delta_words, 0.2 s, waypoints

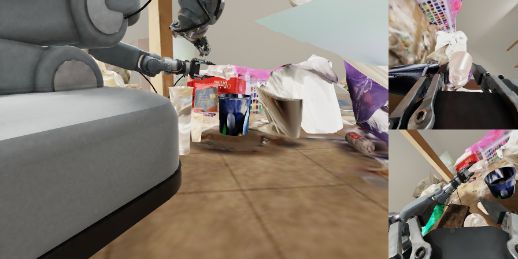R -21 -57 909, -12 26 96, 82 58 -5, 100. L 95 31 1209, 94 9 32, 12 -99 -5, 48. Camera 323, 0 25 97, 100 0 0

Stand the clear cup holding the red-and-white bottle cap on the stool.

R left 12 down 17 near 12 tipnear 3 ccw 2 tipright 5 open 1 L right 10 down 10 near 5 tipaway 7 cw 1 tipleft 6 close 3
